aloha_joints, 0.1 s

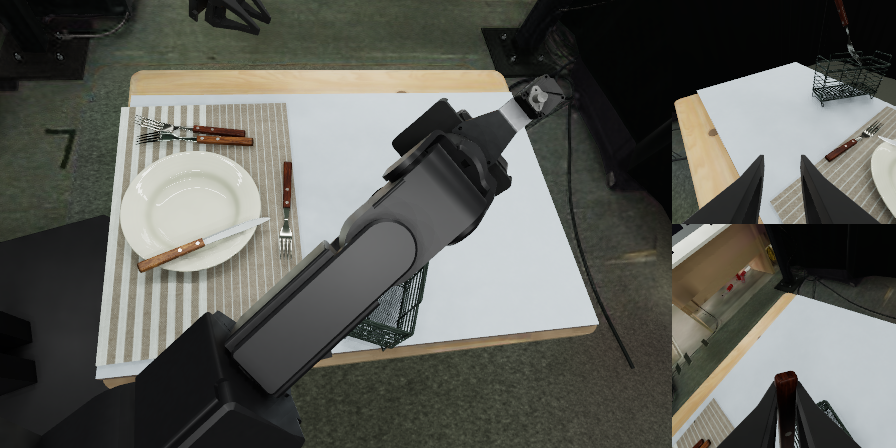R joints -58 21 31 -67 -60 -1 54, 682 -145 293, 70 52 -50, 42 -86 -31, 13. L joints 42 -46 -48 76 56 -32 -9, 553 207 184, 61 -75 -26, -78 -63 -1, 28. Camera 403 -337 650, 26 35 -90, 92 -37 13
[0.738, -0.808, -0.841, 1.324, 0.981, -0.566, -0.163, 0.28, -1.010, 0.375, 0.549, -1.173, -1.050, -0.021, 0.950, 0.13]

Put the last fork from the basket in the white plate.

[0.738, -0.808, -0.841, 1.324, 0.981, -0.566, -0.163, 0.28, -0.978, 0.315, 0.586, -1.348, -0.983, -0.256, 1.146, 0.00]
